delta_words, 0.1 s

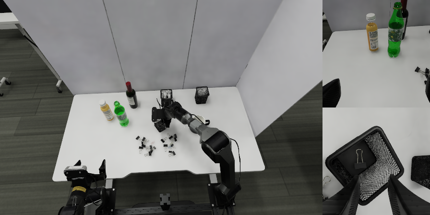R -7 916 501, -24 92 31, -1 -32 95, 33. L -320 771 199, -4 46 88, 100 4 3, 99. Camera 1040, -2 85 53, 100 2 0

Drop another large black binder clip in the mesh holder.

R left 3 up 3 away 1 ccw 1 tipleft 1 open 6 L right 0
